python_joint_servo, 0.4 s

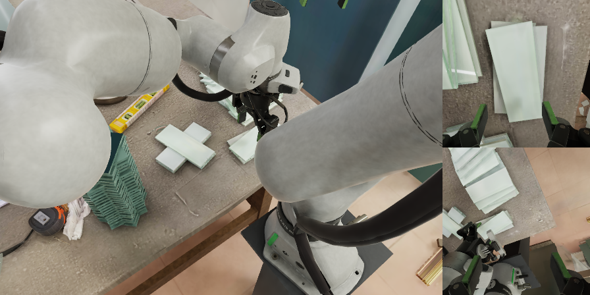R joints -13 -25 -30 -134 -5 107 -11, 299 -587 322, 2 16 -99, -44 -89 -15, 91. L joints -53 52 -22 -76 22 123 11, 268 -385 59, 1 1 -100, -100 -2 -1, 75. Camera -122 -1 710, 48 -35 -80, -59 -81 1
right.servo_j([-0.234, -0.432, -0.527, -2.338, -0.080, 1.873, -0.197])
right.gripper.move(0.091)
left.servo_j([-0.931, 0.901, -0.379, -1.326, 0.379, 2.155, 0.197])
left.gripper.move(0.075)

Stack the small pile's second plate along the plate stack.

left.servo_j([-0.976, 0.992, -0.357, -1.212, 0.354, 2.145, 0.080])
